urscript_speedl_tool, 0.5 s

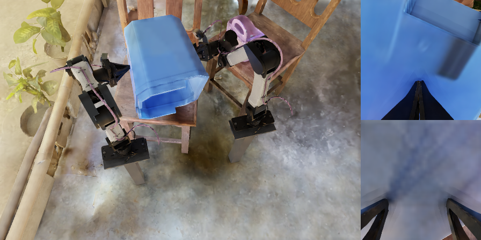R 36 901 772, -92 -6 -38, -34 61 72, 78. L -218 871 680, 87 14 48, 6 -98 19, 0. Camera 1166, 0 89 45, 100 0 0

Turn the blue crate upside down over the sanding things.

speedl(in_tool([0.025, 0.006, 0.002, 0.00, 0.01, -0.62]), a=5) # right
rq_move(32) # right
speedl(in_tool([0.018, 0.026, 0.001, 0.00, -0.01, 0.64]), a=5) # left
rq_move(255) # left
